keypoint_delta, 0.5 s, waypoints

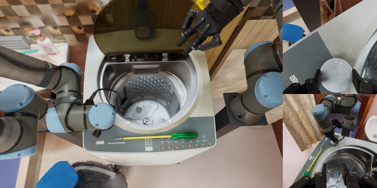R 117 462 354, -63 71 -32, -45 0 89, 31. L -180 814 225, -20 95 22, 46 -11 88, 60. Camera 824, -2 92 40, 100 2 0

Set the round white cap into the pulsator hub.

R500500500502500496498500504 L501479497482504465520496536
